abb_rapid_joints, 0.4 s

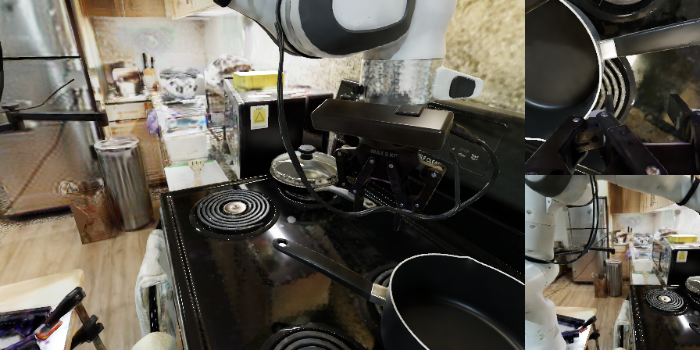R joints -1 17 -10 -95 2 115 -37, 646 -116 234, 2 -4 -100, -45 89 -4, 54. Camera 353 -383 477, 34 83 -44, 93 -38 0
MoveAbsJ [-0.7,17.2,-10.3,-95.4,2.2,114.5,-37.0], vmax, fine, tool0;
g_MoveTo 54.2;

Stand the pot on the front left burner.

MoveAbsJ [-3.6,21.9,-10.6,-89.5,5.2,111.5,-39.5], vmax, fine, tool0;
g_MoveTo 53.5;
